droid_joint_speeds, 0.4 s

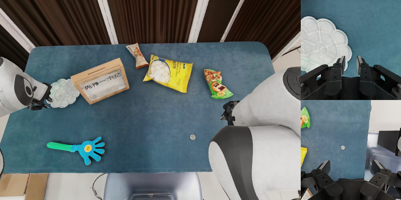R joints 1 -41 1 -152 0 113 44, 339 -240 330, 3 -1 -100, -100 -4 -3, 85. L joints 21 28 2 -116 -2 145 88, 559 485 75, 1 0 -100, -95 32 -1, 24. Camera 210 -23 892, 39 2 -92, -1 -100 -2

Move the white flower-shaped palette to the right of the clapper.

[0.00, 0.00, 0.00, 0.00, 0.00, 0.00, 0.00, 0.00, 0.01, 0.18, -0.01, 0.02, 0.00, 0.15, 0.00, 0.71]
